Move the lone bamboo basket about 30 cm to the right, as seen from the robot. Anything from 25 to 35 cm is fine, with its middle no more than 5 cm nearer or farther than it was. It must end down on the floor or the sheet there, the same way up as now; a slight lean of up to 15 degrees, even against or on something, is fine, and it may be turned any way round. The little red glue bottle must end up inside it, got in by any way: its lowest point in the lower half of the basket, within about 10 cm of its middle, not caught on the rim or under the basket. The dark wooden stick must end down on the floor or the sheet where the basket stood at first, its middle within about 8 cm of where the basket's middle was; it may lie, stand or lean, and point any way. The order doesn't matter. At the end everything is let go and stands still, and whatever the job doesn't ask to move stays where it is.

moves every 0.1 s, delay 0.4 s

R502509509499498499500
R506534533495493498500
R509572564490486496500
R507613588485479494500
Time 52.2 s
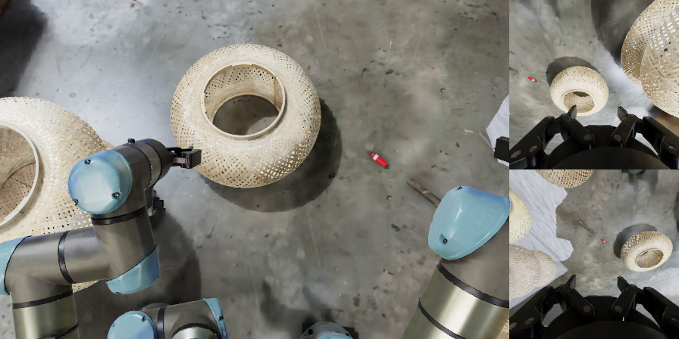C572 R595651305506586551400503507087 L446694322504588548400500508088

R503583560490485496500
R496603561488481495500
R487633562485476495500
R487619554486479495500
R480622537487479496500
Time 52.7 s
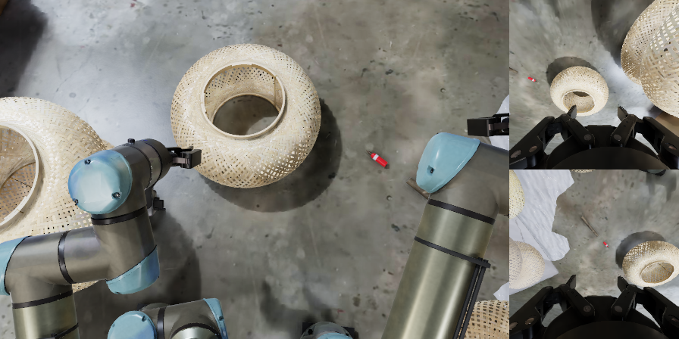C572 R597678328502591541401507489087 L446694322504588548400500508088

R473637527486475495500
R475622521487478496500
R476606506489480497500
R475602495489481498500
R470618488487477497500
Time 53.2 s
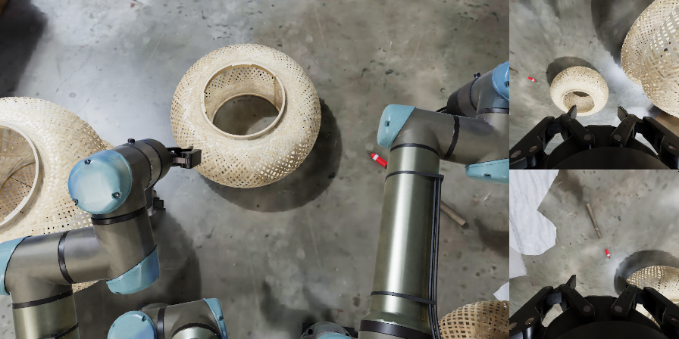C572 R592730350499598522411509456087 L446694322504588548400500508088

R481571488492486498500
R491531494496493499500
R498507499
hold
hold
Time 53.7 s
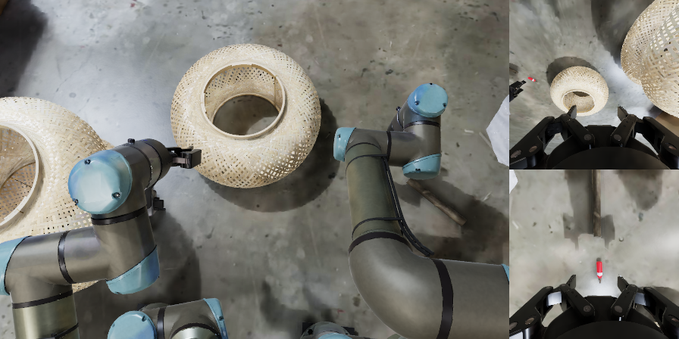C572 R579786350500600501433501426087 L446694322504588548400500508088

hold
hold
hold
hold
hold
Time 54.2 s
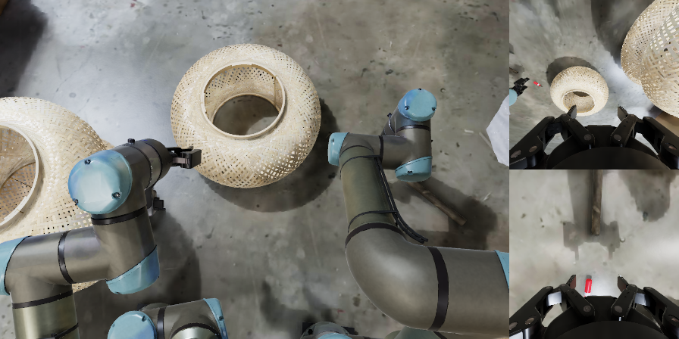C572 R578787350500600499434500425087 L446694322504588548400500508088

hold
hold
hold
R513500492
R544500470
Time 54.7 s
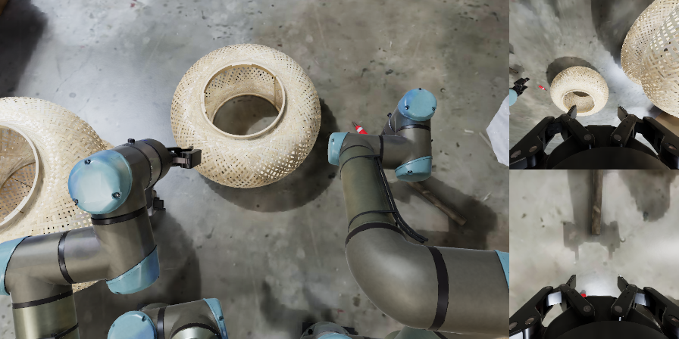C572 R578787350500600499434500425087 L446694322504588548400500508088

R578499441500501500500
R594497420
R584497418501502500500
R557498438
R525499470
R506499492
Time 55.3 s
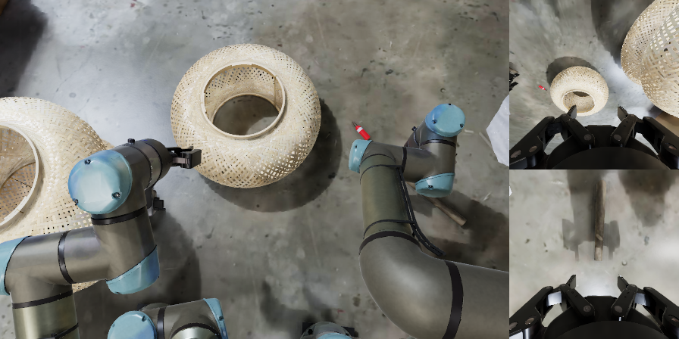C572 R601787333500600499433499425087 L446694322504588548400500508088

R499499500
hold
hold
R499505500500500500476
R500511500500501500476
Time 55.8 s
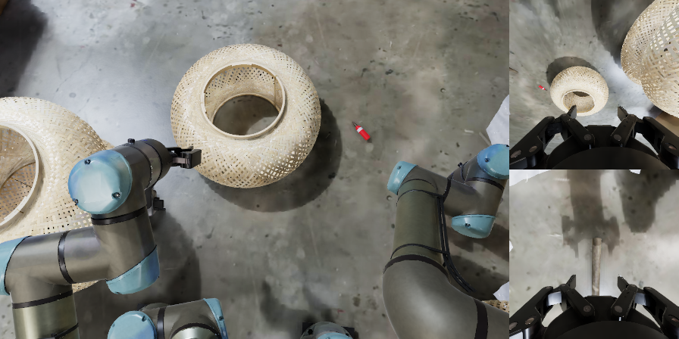C572 R615787317500600500433500426087 L446694322504588548400500508088

R500516500500501500460
R500516500500502500473
R500516500500501500480
R500516500500501500494
R500515499
R500513499
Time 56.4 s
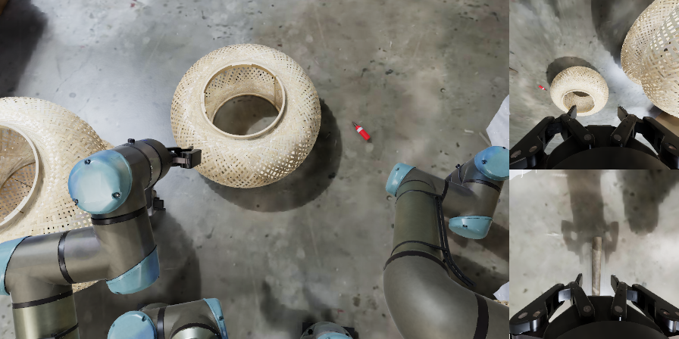C572 R615791317500600500432500427056 L446694322504588548400500508088

R500510499
R500507500
R500504499499500500460
R500503499499500500460
R500502500500500500460
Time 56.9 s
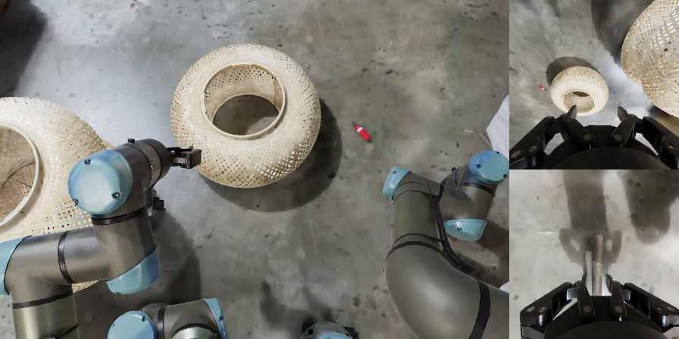C572 R615797317500600500431500427043 L446694322504588548400500508088

R500501501500500500473
R500501500500500500476
R499501499499500500476
R500498500500500500476
R500496500
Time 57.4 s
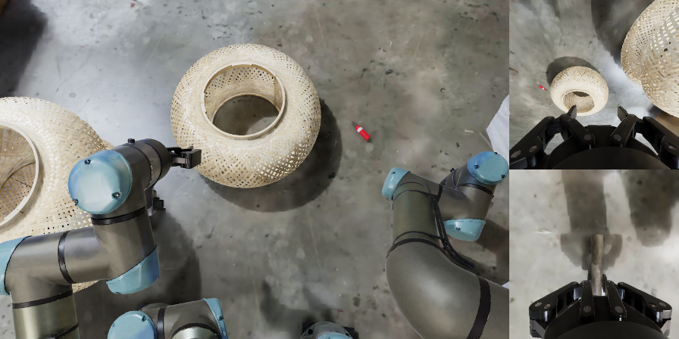C572 R615798317500600500431500427023 L446694322504588548400500508088

R500490500
R501485501
R501482501
R501482501
R500482501
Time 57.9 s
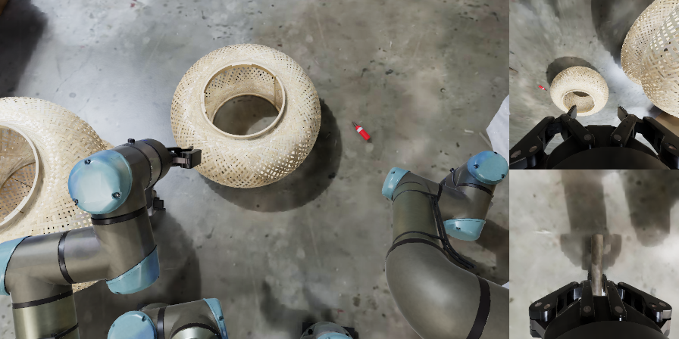C572 R615798317500600499431500427023 L446694322504588548400500508088

R500482501
R500488501
R500494501
R500498501
R500498501
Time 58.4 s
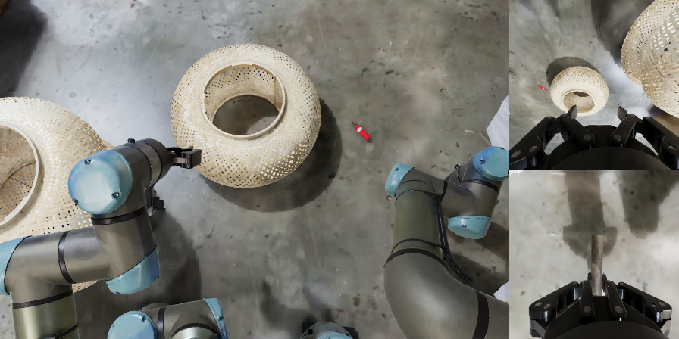C572 R615790317500600499431500427023 L446694322504588548400500508088

R500498501
R500498501
hold
hold
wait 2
R495494504500499500490
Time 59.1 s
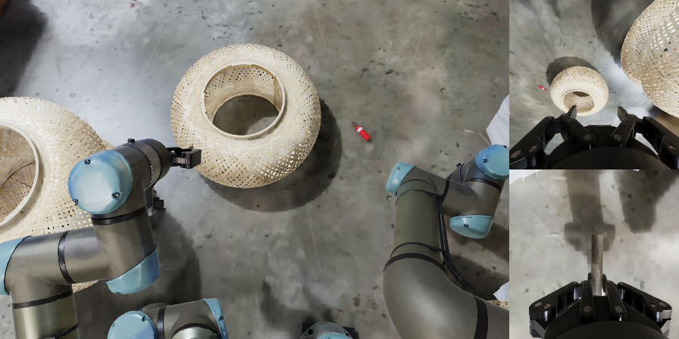C572 R615788317500600500431500427023 L446694322504588548400500508088

R479476514500494500490
R455452526500488500490
R432429532500482500490
R417416528500479500490
R409410516500478500490
R410412502500478500490
R420421490500480500490
R438438485501484500490
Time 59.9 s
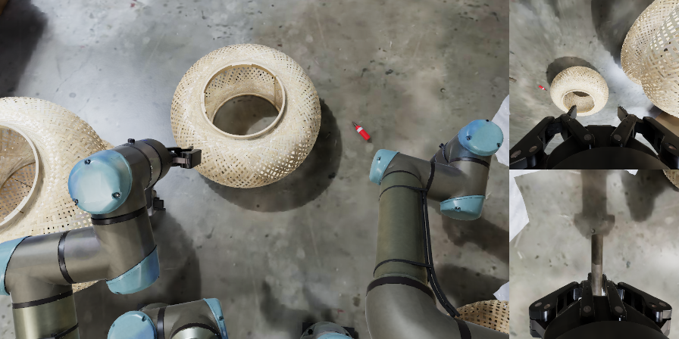C572 R597770326500600499444500417023 L446694322504588548400500508088

R462461487500490500490
R484483493500496500490
R496496498
hold
hold
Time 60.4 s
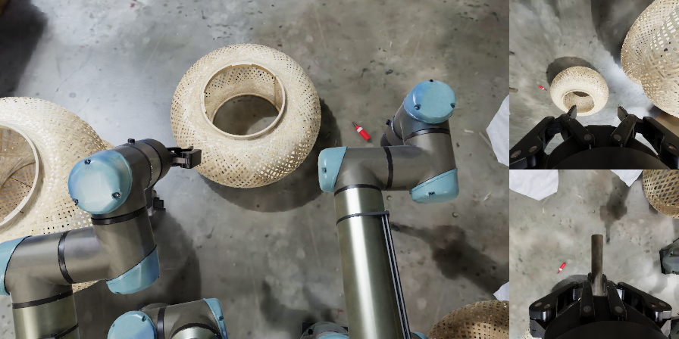C572 R560733325500600500473500404023 L446694322504588548400500508088

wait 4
L501501502499501500500
L505504507496504499500
L511508515492508498500
L518513523489512496500
L523518529486515494500
L528524534483517492500
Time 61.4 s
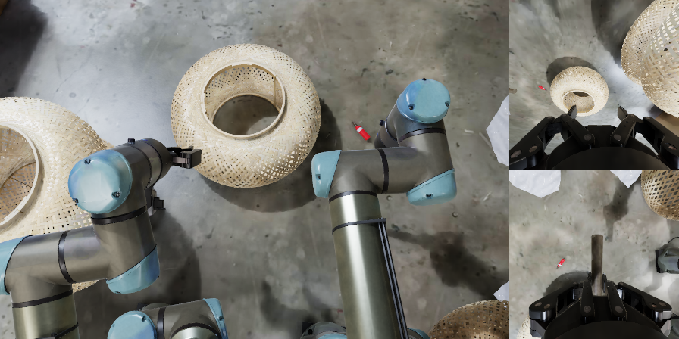C572 R559732324500600500474500404023 L447694322505588546400500510088

L532529538481519491500
L536534540480521489500
L539539541479521487500
L541543541479520486500
L543547539479519485500
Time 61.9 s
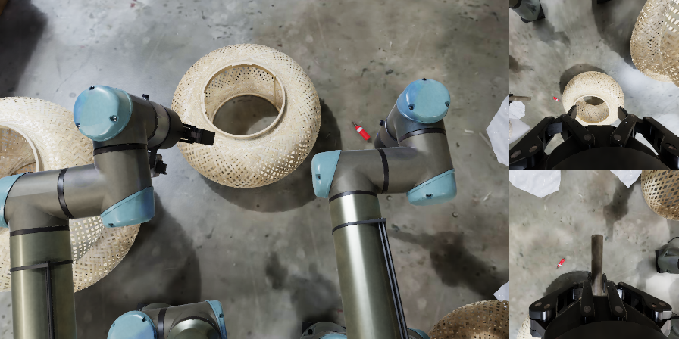C572 R559732324500600500474500404023 L458703336522595522406515531088

L543550536481518484500
L542552533482515483500
L539552529483513484500
L536550525484510486500
L532546520487508487500
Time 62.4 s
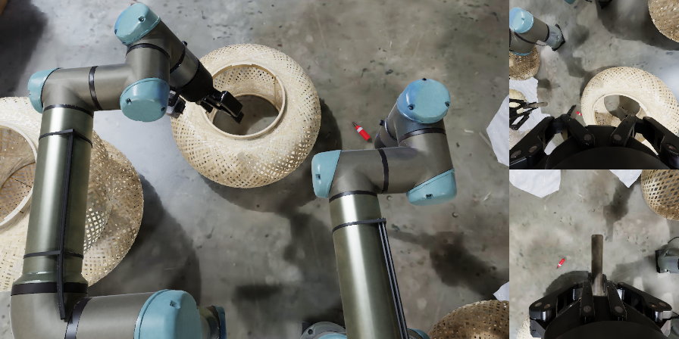C572 R559732324500600500474500404023 L474720352542590484424544548088

L527540515489506489500
L520531511492504492500
L512520506495503496500
L505509503
L501502501
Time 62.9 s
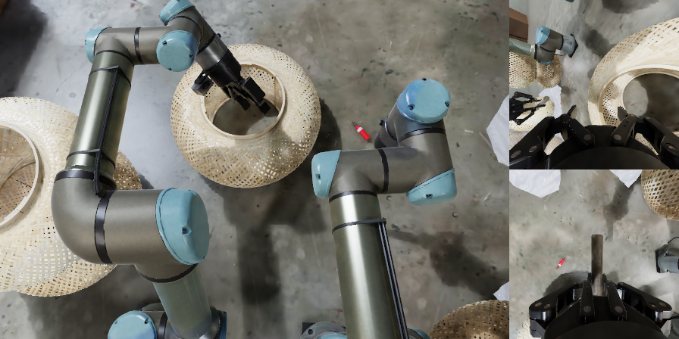C572 R559732324500600500474500404023 L492744365556569454448573544088

L500500500
hold
hold
L503504496500500500478
L506507492500500500478
